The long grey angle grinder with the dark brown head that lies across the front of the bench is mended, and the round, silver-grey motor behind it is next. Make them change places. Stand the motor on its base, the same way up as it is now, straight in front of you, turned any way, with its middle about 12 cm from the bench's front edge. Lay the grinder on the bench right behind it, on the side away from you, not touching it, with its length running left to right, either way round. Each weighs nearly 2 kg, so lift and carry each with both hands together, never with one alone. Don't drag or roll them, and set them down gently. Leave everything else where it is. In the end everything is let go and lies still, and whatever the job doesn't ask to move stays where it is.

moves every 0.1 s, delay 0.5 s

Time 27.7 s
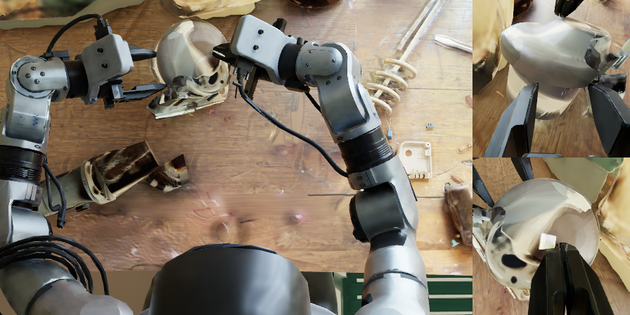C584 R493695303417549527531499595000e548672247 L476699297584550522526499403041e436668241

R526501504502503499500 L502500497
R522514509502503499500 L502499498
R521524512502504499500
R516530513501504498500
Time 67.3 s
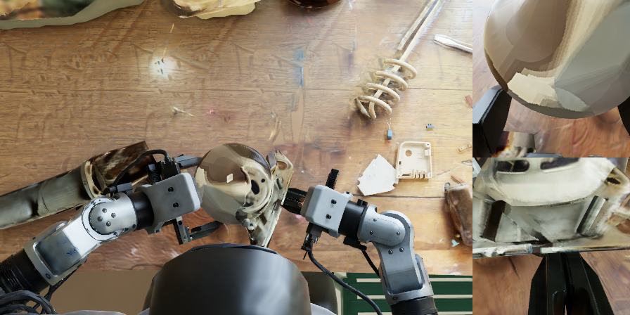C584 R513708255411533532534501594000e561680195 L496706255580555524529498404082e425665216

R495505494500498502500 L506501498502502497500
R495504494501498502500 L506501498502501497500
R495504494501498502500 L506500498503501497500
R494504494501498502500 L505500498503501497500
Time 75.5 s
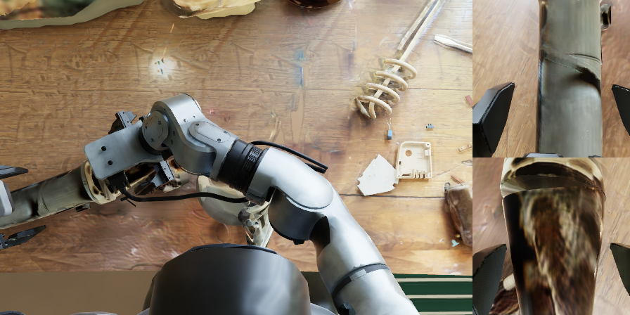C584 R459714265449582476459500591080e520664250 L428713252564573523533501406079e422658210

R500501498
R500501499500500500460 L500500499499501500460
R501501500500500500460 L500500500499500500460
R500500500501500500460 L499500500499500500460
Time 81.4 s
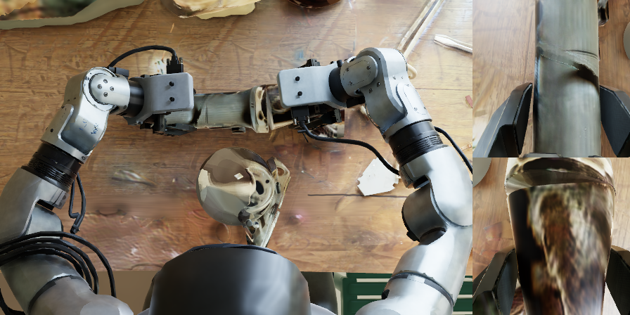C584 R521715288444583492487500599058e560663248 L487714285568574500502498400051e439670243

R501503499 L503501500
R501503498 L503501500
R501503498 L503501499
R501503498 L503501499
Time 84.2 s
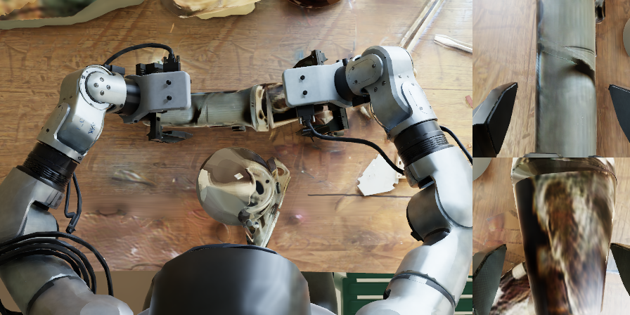C584 R524712288446584492487501599081e562661247 L484711285566575501502500400077e437668242

R513478497501499503500e511481495 L488478492
R505490497 L496488496
R500498498 L499494498
L501498499
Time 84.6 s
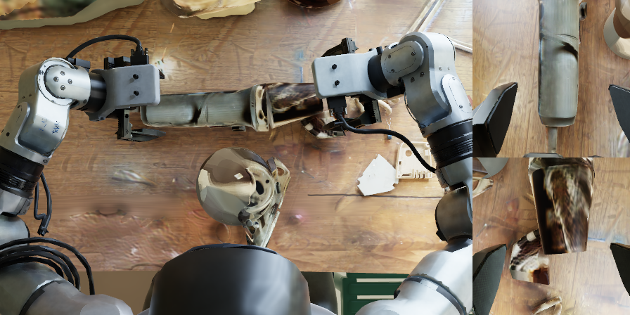C584 R533700288446584493488501599081e568655246 L475699284565576501503500400077e432662240

R501498501
R501498502
R501498502
hold
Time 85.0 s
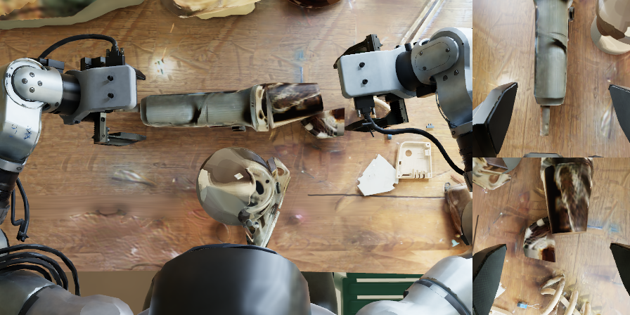C584 R537693286445583492486500599081e572650244 L471692282566575501502500400077e428657237

hold
hold
hold
hold
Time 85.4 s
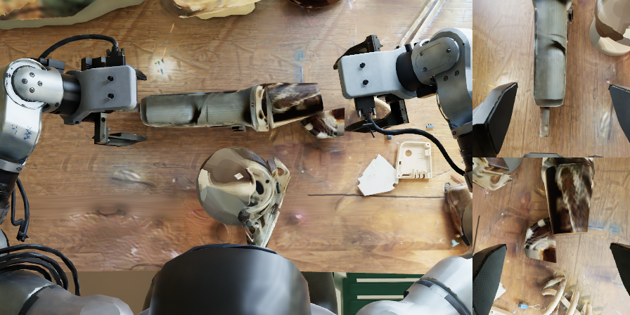C584 R537693286445583492486501599081e572650244 L471692282567575501502500400077e428657237

hold
hold
hold
hold
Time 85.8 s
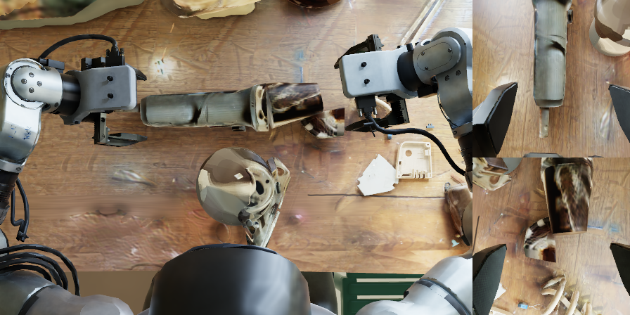C584 R537693286445583492487501599081e572650244 L471692282567574501502499400077e428657237

hold
hold
hold
hold
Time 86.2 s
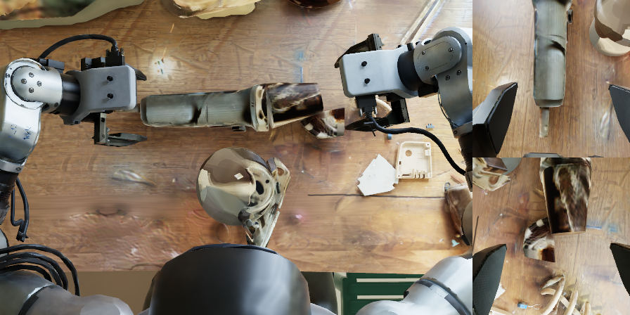C584 R537693287444583492487500599081e572650244 L471692282567574501502499400077e428657237

done
